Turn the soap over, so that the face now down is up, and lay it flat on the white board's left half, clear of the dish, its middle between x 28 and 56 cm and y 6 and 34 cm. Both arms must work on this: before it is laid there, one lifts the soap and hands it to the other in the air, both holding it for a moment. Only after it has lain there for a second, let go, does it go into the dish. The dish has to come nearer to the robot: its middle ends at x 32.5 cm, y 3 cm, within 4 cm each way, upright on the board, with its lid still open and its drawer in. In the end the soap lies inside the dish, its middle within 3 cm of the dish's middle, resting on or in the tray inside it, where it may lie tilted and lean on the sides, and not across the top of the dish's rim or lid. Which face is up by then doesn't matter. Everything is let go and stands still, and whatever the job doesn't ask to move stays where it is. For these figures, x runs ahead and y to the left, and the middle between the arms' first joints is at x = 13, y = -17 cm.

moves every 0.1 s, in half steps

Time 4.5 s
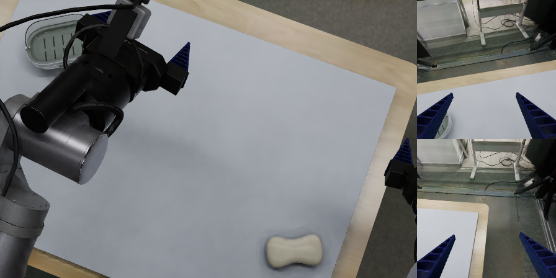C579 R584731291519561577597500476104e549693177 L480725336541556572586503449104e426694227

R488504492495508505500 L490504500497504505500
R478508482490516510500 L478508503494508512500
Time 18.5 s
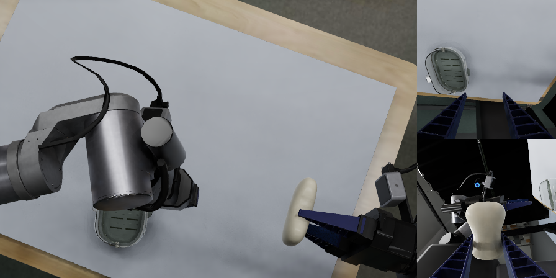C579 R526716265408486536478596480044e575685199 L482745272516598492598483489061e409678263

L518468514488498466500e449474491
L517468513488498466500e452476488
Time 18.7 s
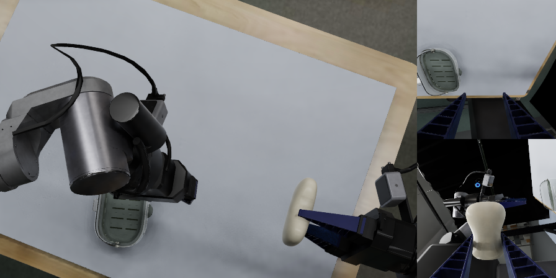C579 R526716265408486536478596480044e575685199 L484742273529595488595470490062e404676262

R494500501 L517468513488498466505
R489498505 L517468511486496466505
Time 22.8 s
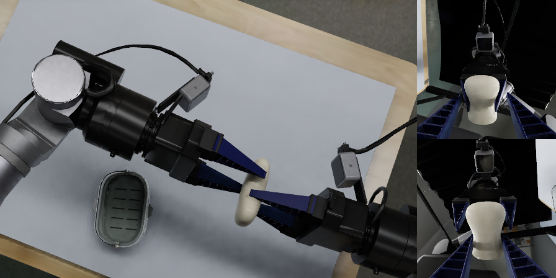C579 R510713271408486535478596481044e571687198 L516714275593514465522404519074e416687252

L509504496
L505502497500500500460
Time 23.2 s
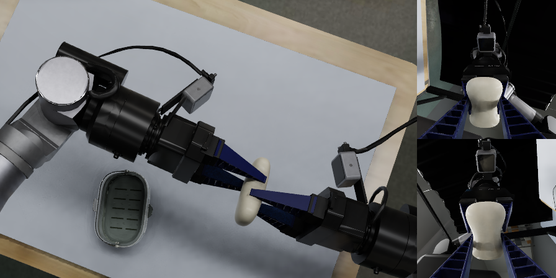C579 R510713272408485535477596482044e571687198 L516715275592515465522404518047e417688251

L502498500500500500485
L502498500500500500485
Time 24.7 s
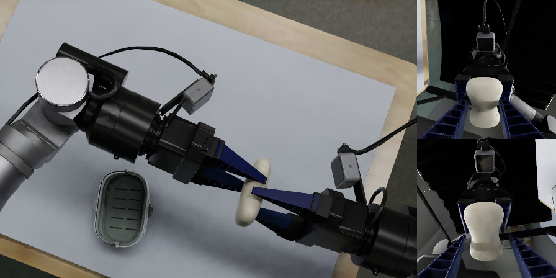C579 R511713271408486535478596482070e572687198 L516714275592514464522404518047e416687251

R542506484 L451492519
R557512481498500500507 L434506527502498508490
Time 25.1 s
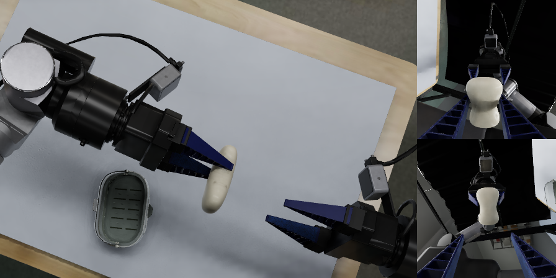C579 R521715267408485535478596481076e575685199 L504715280592520466527405517047e410684253

R557510481 L446526522509500523490
R563510478 L446542522511500532490
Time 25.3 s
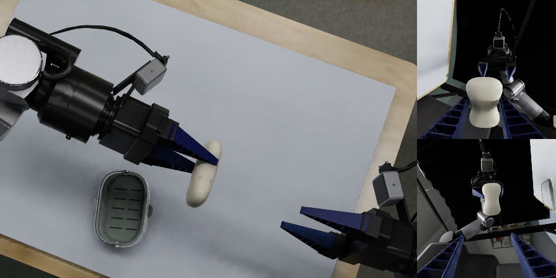C579 R527716264408485535478596482076e576684200 L498719282589530466536408514047e407682254

R542506488 L464526514509500521490
R514502499 L466526514509500521490
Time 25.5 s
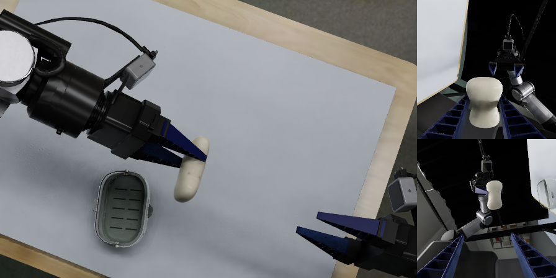C579 R531717263408486536478596481076e578683201 L495721284587538467543411511047e404680255

L453538517512500528490
L464528514509502521490
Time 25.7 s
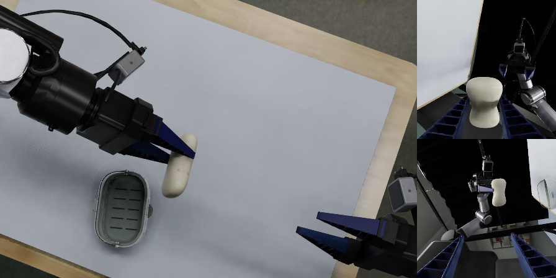C579 R531717263408486536478596481076e578683201 L490725286583547469551415508047e401678256

L466526512507502521490
L453538519511500530490
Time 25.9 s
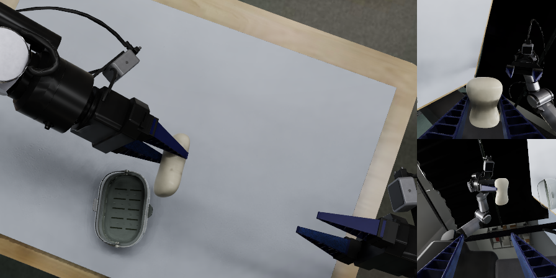C579 R531717263408486536478596481076e578683201 L486728287578555470559419506047e400676257

L465526516511500520490
Re511492504 L468526511508502519490
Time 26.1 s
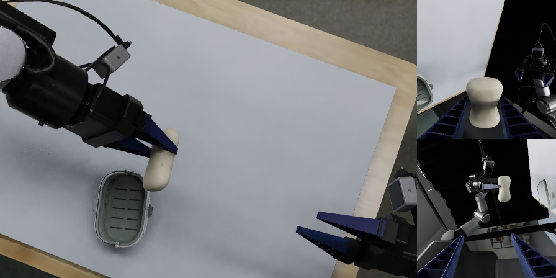C579 R531716264408485536477596482076e578683202 L483731289574561472564423503047e398674258

Re511492504 L453540519510502528490
R499506496 L465526516509500521490
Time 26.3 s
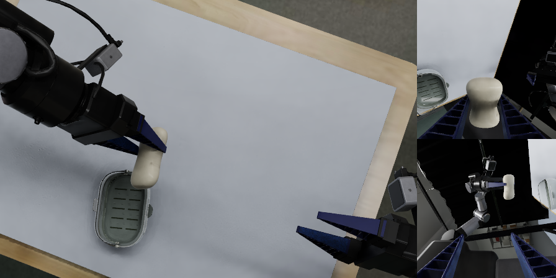C579 R531717263408486535478596482076e579682202 L478735291568569474571430500047e397672259

L467524516509500521490
L451538519513502530490
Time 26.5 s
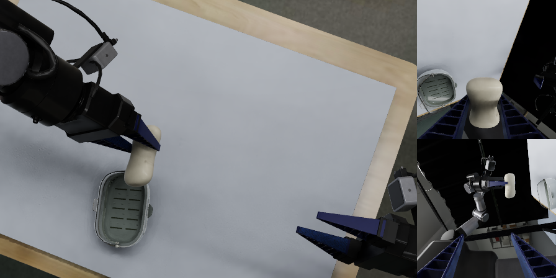C579 R531717263408486535478596481076e579682202 L474738292562575476577436499047e396671259

L465526516509502521490
L469522515508502519490
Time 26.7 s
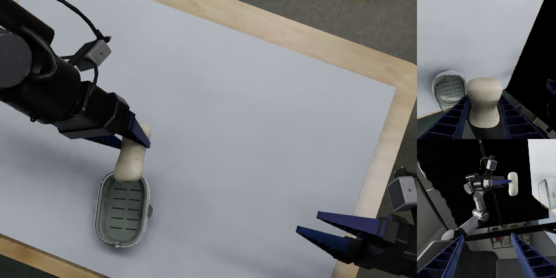C579 R531717263408485535478596482076e579682202 L471741294556580478581442496047e395670260

L453536521511500530490
L465524516509500521490
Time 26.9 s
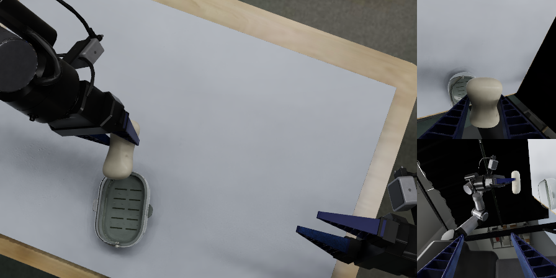C579 R531717263408485535478596482076e579682202 L466744295548586481587451495047e395669261

L469522515508502519490e502502502
L451536521512502528490e505502505
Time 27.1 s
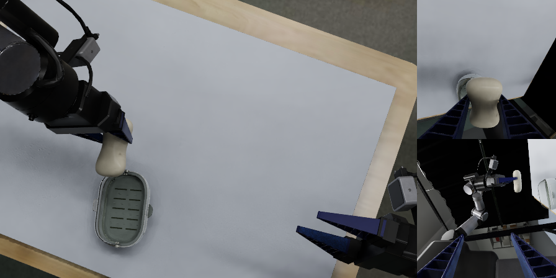C579 R531717263408486535478596482076e579682202 L463746297543589483589455493047e395669261

L471524515509502521490
L469524515509502521490
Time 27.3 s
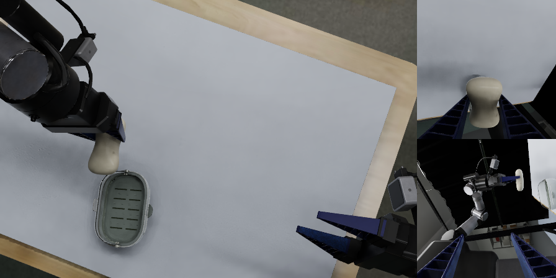C579 R531717263408486536478596482076e579682202 L459750299534593487593465491047e396669262

Re511492502 L452534523512500528490
Re511492504 L464524514509500521490
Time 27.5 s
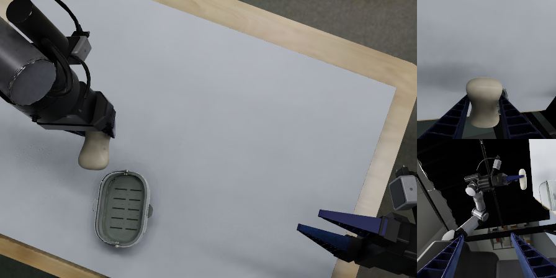C579 R531716264408485536477596482076e580681202 L455753301526596490596473491047e396669263

R497504495 L466524514507502521490
L452534523511502530490
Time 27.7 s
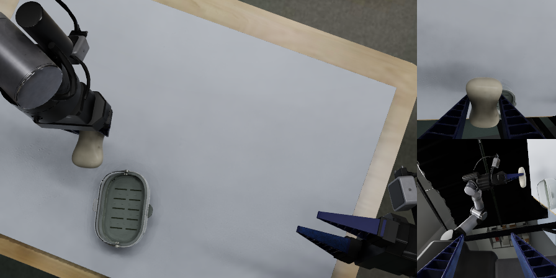C579 R531717263407486535478596481076e580681202 L452755302520598492597480490047e397669264

L467526516509500521490
L474532510505500515490
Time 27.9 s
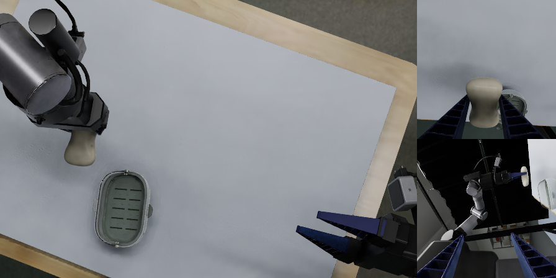C579 R531717263408486536478596481076e580681202 L447759304510599496599490489047e398669264

L463548517509500521490
L472540510506500517490
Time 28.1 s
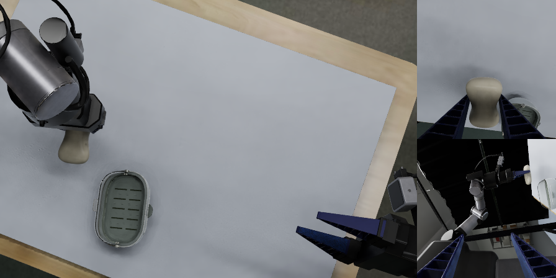C579 R531717263408486536478596481076e580681202 L444764305503600499599497489047e400671265

L489544505502502508490
L494558508
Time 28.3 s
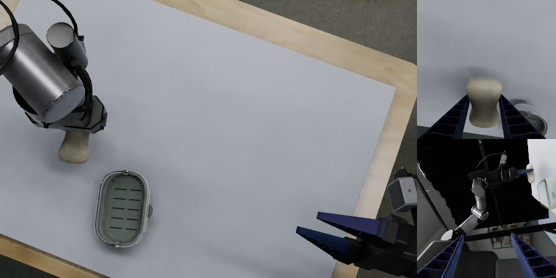C579 R531717263408486536478596481076e580681202 L443767306501600500599499488047e402672265

L494562501
L494552501
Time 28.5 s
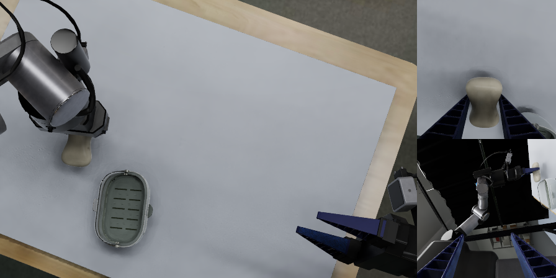C579 R531717263408486536478596481076e580681202 L443775305501600499599499488047e405675265

L497538503
L495528503
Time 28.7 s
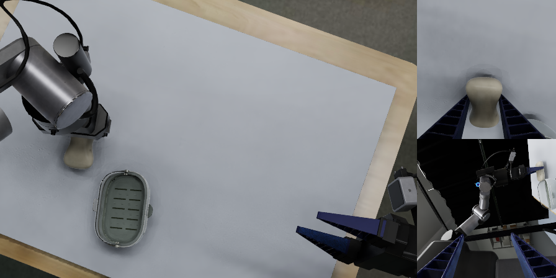C579 R531717263408486536478596481076e580681202 L443778305501600499599499488047e407676264

Re507494505 L495514505502500502527
Re507494505 L497504503502500502527
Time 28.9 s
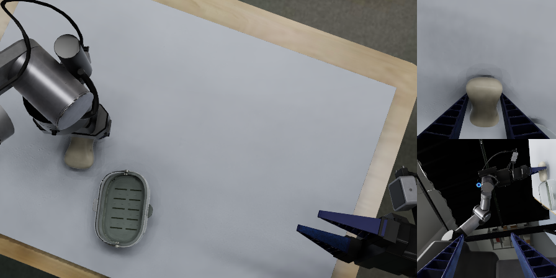C579 R531716264408485536478596482076e581680202 L443779306501600500599499489061e408677264

R497504497 L498500500500500502520
hold
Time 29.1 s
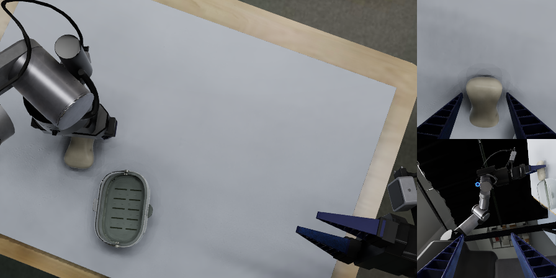C579 R531717263408486535478596482076e581680203 L443779306500600500599500489072e408677264

hold
L497500503
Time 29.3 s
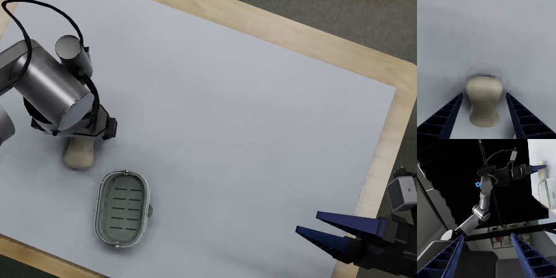C579 R531717263408485535478596482076e581680203 L443779305500600500599500489072e408677264

hold
L497480497
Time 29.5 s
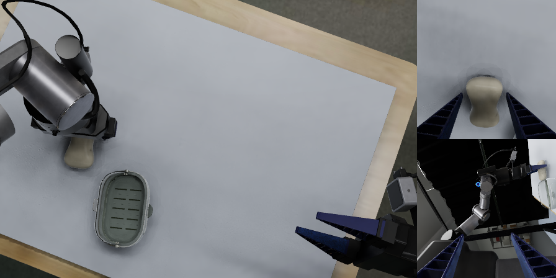C579 R531717263408485535478596481076e581680203 L443779305500600500599500489072e407676264

L499466494
L499472496
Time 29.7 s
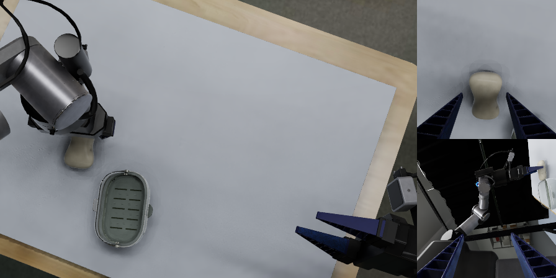C579 R531717263408485535478596482076e581680203 L442775305500600500599500488072e405675264

L500478492
L498478492e487498489
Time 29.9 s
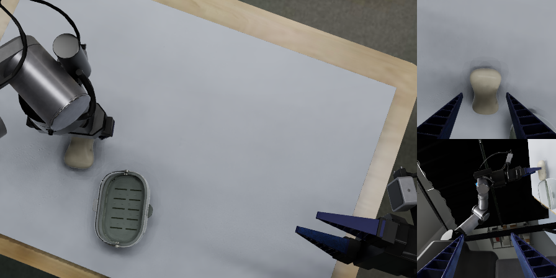C579 R531717263408485535478596482076e581680203 L442773305499600500599500488072e404675264

L501478494
L501482496
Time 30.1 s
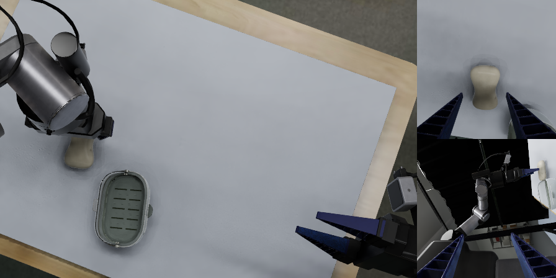C579 R531717263408486535478596482076e581680203 L442771304500600500599500488072e403674263

L499486494
L497486495
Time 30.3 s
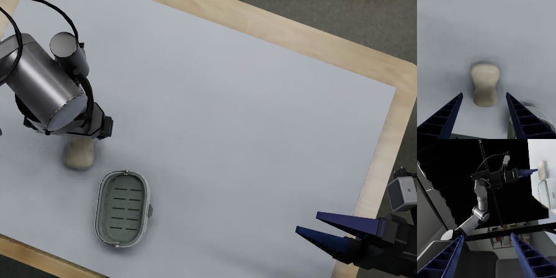C579 R531717263408486536478596482076e581680203 L442770304500600500599500488072e402674263

L499488494
L499488496
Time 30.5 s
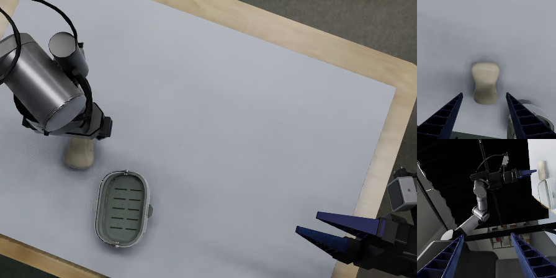C579 R531717263408486536478596482076e581680203 L442768304500600500599500488072e402674263

L499490496
L499494496
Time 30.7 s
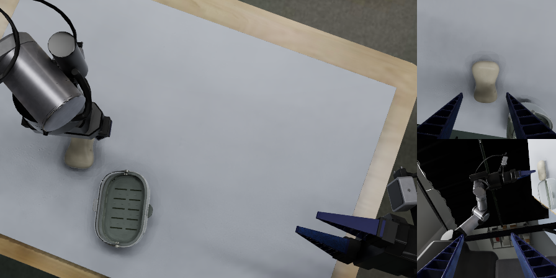C579 R531717263408486536478596482076e581680203 L442768303500600500599500488072e401673263

L499498496
hold
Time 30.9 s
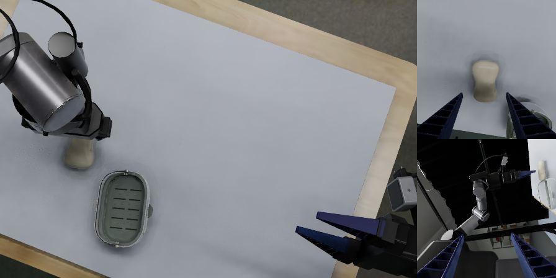C579 R531717263408486536478596482076e581680203 L442767303500600500599500488072e401673263

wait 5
L502518498
L501534496
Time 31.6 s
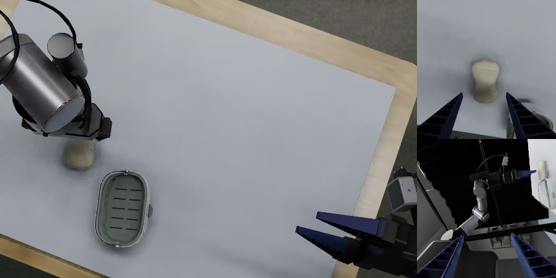C579 R531717263408486536478596482076e581680203 L442769303500600500599500489072e402674262

L501528494
L498522498
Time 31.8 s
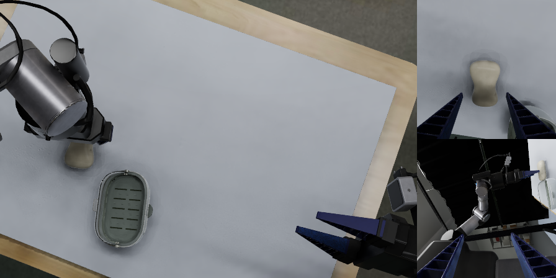C579 R531717263408486536478596482076e581680203 L442772302500600499599500489072e403675262

L500524502
L500524500
